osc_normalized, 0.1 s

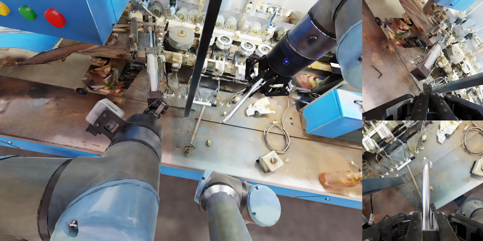R 300 -283 417, 11 8 -99, -80 -59 -13, 15. L 280 3 401, 74 -15 -66, 39 -70 60, 0. Camera 70 1 768, 42 -18 -89, -19 -98 10

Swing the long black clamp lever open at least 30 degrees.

[0.062, -0.062, 0.025, 0.000, -0.002, 0.194, 1.00, 0.038, 0.049, 0.005, -0.220, 0.042, 0.192, 1.00]
